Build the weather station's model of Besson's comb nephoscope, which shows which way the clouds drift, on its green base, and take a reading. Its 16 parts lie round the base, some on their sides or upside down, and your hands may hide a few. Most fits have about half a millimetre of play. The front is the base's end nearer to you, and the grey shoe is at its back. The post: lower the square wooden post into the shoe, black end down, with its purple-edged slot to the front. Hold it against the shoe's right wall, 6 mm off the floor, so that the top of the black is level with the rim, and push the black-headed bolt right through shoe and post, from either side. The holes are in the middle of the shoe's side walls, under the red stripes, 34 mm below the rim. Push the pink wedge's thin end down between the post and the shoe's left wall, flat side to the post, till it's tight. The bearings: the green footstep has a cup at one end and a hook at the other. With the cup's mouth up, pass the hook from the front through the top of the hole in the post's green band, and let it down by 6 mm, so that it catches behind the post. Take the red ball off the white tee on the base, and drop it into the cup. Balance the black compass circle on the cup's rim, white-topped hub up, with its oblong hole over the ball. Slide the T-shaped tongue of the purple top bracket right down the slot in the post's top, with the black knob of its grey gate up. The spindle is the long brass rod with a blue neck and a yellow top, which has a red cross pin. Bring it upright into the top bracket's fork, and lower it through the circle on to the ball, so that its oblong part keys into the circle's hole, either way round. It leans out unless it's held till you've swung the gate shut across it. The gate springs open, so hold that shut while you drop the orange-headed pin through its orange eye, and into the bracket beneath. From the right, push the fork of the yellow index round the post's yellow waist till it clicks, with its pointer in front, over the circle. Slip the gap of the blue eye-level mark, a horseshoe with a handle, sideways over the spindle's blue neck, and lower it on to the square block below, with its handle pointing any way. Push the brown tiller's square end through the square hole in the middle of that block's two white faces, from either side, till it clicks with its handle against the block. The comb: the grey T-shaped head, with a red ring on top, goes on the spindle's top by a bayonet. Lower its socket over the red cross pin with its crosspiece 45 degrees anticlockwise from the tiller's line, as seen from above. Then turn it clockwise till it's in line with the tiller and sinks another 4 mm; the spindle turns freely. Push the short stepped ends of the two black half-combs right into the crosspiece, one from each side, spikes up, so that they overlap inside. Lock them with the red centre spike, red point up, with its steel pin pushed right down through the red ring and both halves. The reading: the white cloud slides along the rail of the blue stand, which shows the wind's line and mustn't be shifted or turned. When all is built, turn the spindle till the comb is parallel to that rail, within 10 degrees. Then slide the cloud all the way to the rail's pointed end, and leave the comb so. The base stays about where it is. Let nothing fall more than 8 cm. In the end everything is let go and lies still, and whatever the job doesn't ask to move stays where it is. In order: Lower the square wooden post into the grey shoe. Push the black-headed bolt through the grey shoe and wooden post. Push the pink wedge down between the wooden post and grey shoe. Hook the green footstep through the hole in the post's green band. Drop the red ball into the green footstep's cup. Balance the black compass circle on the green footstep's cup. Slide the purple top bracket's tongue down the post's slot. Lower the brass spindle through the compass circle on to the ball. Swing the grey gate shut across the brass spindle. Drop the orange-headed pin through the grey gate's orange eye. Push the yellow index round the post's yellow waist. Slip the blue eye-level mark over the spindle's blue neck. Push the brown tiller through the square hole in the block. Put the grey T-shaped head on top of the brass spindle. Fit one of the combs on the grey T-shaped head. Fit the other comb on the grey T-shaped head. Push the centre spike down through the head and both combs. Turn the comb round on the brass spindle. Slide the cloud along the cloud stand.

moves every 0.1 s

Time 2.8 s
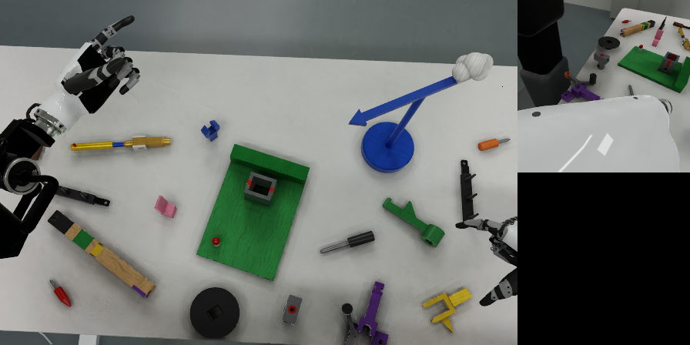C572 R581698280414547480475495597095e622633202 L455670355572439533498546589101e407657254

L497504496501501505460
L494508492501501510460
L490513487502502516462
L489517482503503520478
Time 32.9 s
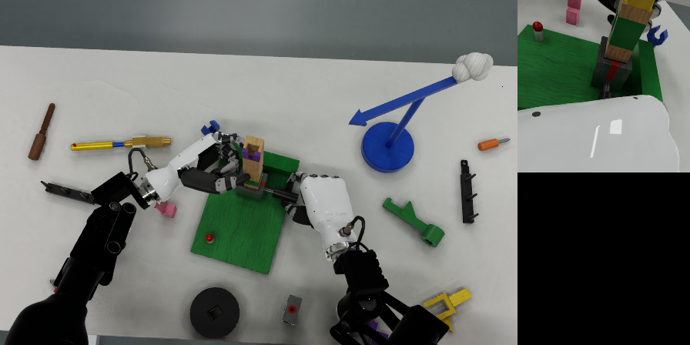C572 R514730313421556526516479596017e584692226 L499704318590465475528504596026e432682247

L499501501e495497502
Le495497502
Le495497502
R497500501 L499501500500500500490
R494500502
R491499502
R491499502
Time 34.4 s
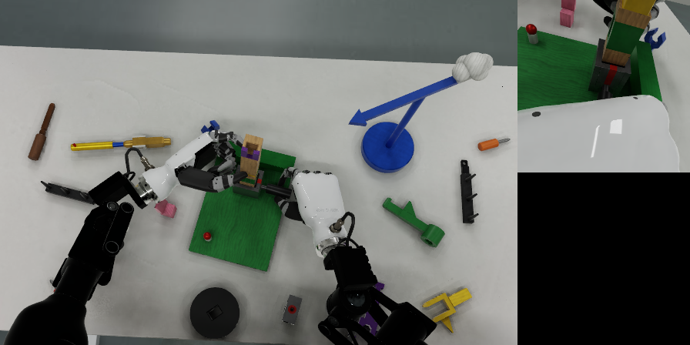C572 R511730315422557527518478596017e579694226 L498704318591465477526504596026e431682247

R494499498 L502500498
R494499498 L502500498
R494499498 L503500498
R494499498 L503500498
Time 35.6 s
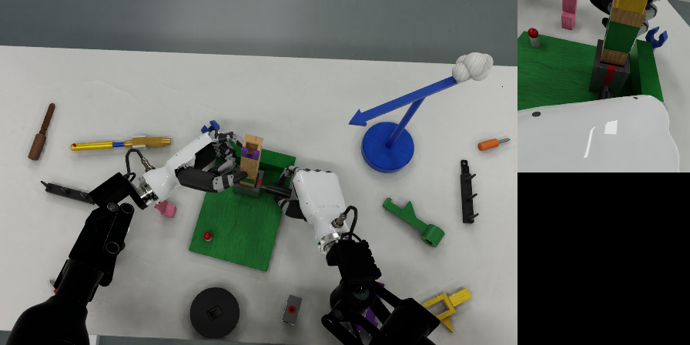C572 R511731315420556522517485597017e580693227 L498704318590464477526505596026e432683247

R502499500493497501490 L499496501499500496490
R504500500493497501490 L499497501
R505500501492498501490 L500497501
R504500501496499500490 L500497501
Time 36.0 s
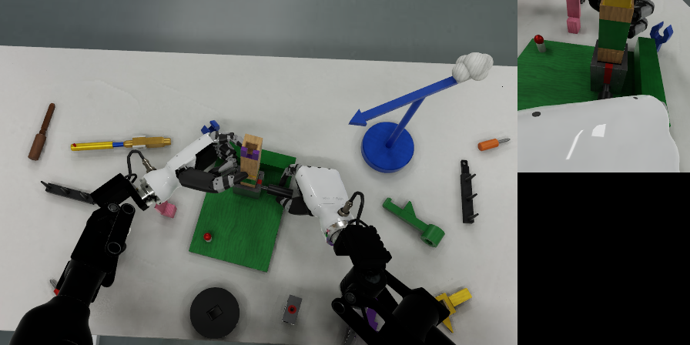C572 R512731315418556513513496599017e581691229 L498704318590462478527506596026e433683247

R503500502 L499497501
R503500501 L499497501
R502500501 L499497501
R502500501 L499497501
R502500501 L499498501
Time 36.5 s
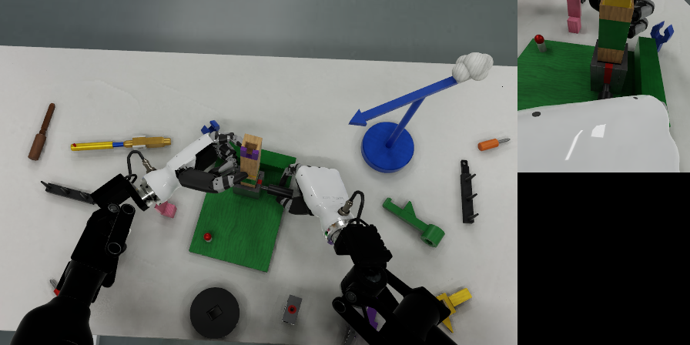C572 R512731315418556513513496599017e582691229 L498704318590461478526506596026e433683246

R502500501 L499498501
R502500501 L499498501
R502500501 L499498501
R502500501 L499498501
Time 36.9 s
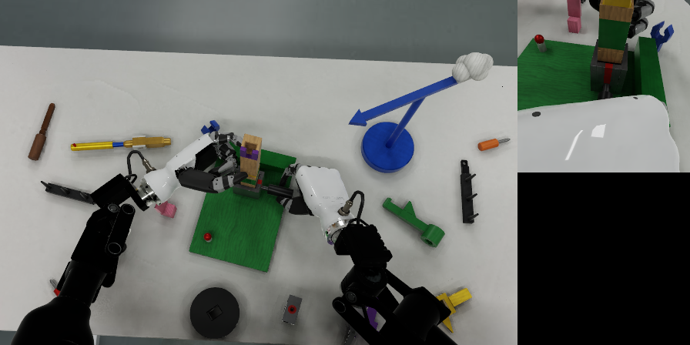C572 R512731315418556513513496599017e582691229 L498704318590461478526506596026e433683246

R502500501 L499498501
R502500501 L500498501
R502500501 L500498501
R502500501 L499498501
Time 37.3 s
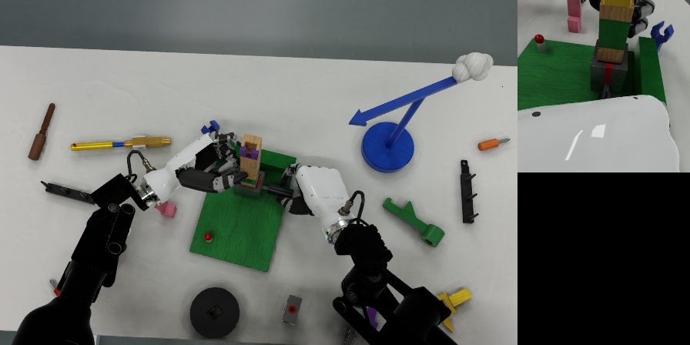C572 R512731315418556513513496599017e582691229 L498704318590461478526506596026e433683246

hold
hold
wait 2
R497500502 L499498500
R492500503 L499498500
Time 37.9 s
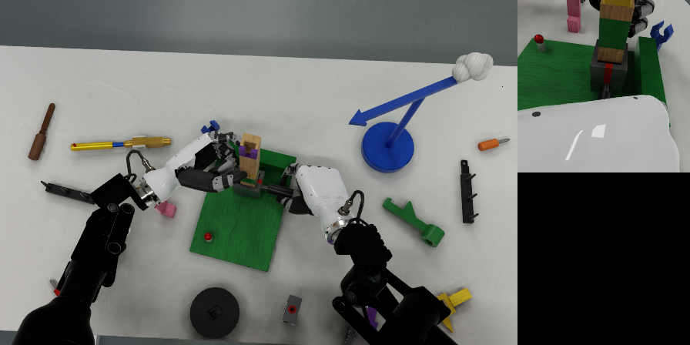C572 R512731315419557513513496599017e582691229 L498704318590462478526506596026e433683246

R491500503
R491500501 L501498499
R491499500 L502498498
R491499499 L502498498
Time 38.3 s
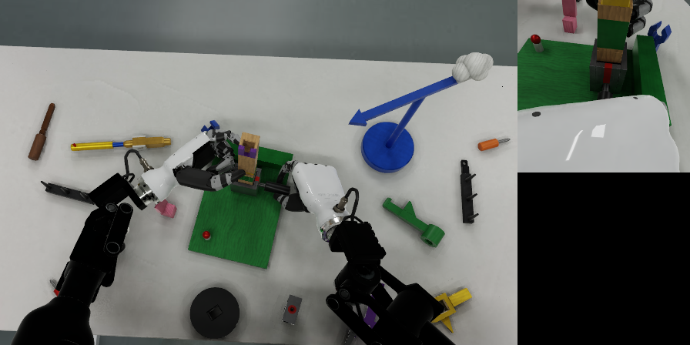C572 R510731317419557514514495599017e580691231 L497704319590462479525506597026e433683246

R492499499 L503498498
R493499499 L503498497
R493499498 L503498497
R494499498 L504498497
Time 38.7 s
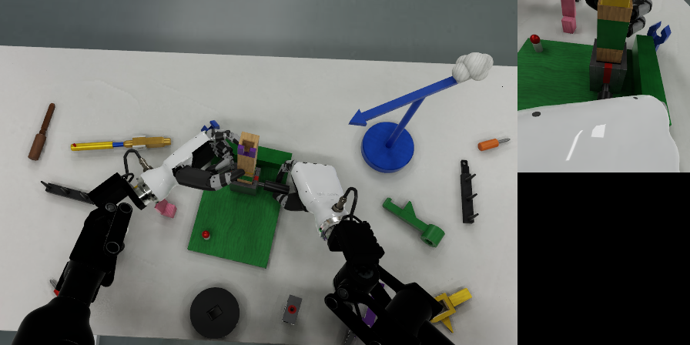C572 R510731317419558514514495599017e579691231 L497704319590462479525506597026e433683246

R494499498 L504498497
R494499498 L504498497
R494499498 L503498497
R494499498 L503498497
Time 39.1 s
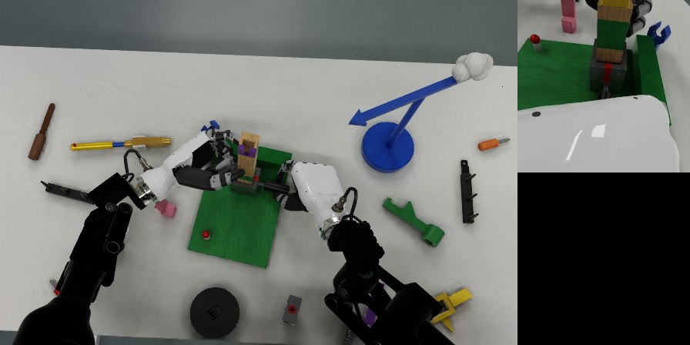C572 R510731317419558514514495599017e579691231 L497704319590462479525506597026e433683246

R494499498 L504498497
R494499498 L504498497
R494499498 L503498497
R494499498 L503498497
